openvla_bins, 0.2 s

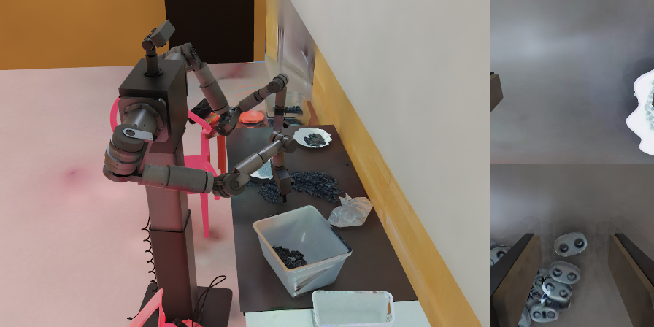R 161 141 2025, 14 80 58, 22 55 -81, 34. L 153 -130 2304, -5 82 57, -10 56 -82, 80. Camera 1294, 0 -83 -56

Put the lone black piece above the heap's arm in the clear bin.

129 132 129 128 130 128 110 128 128 128 128 128 128 255
